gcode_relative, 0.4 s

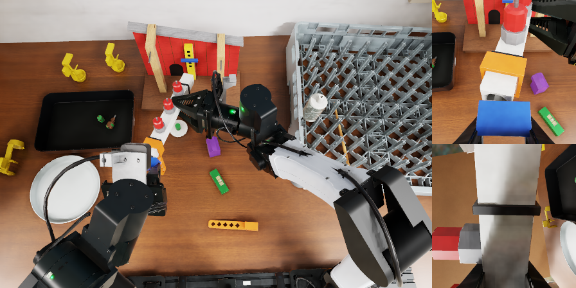R 384 100 230, 36 93 -8, -18 -2 -98, 24. L 233 149 255, 80 -12 -59, -10 -99 8, 31. Camera 70 27 792, 36 -1 -93, -4 -100 0

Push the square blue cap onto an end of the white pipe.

T1 G91 G1 X0.1 Y-1.1 Z0.2 A0.1 B-0.3 C0.1 S11.9
T2 G91 G1 X0.7 Y2.1 Z0.8 A0.0 B0.0 C0.0 S18.9
